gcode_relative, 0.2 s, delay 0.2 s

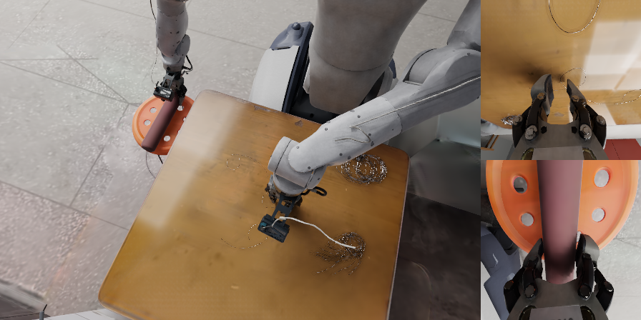R 129 -543 -219, 43 0 -90, -1 -100 0, 60. L 458 -24 15, 8 -1 -100, -12 -99 0, 25. Camera 698 -52 816, -37 -13 -92, -34 94 0

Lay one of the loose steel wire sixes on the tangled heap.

T1 G91 G1 X0.0 Y0.0 Z0.0 A0.0 B0.0 C0.0 S19.4
T2 G91 G1 X-0.2 Y-0.3 Z-0.6 A0.0 B0.0 C0.0 S23.4
